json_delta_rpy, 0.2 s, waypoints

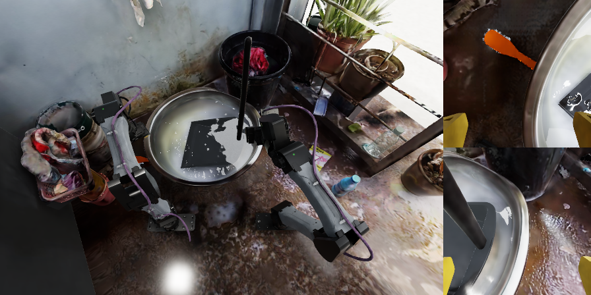R 281 -150 314, 83 2 -56, 6 -100 6, 93. L 271 362 248, 19 14 -97, 60 -80 0, 79. Camera -171 1 958, 50 1 -87, 0 -100 -2

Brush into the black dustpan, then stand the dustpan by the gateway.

{"right": {"position": {"x": 13.7, "y": 29.8, "z": 36.6}, "rotation": {"roll": 3.0, "pitch": -18.4, "yaw": -6.2}}, "left": {"position": {"x": 5.6, "y": 28.4, "z": -32.0}, "rotation": {"roll": -5.7, "pitch": 4.7, "yaw": 19.1}, "grip": 0.79}}
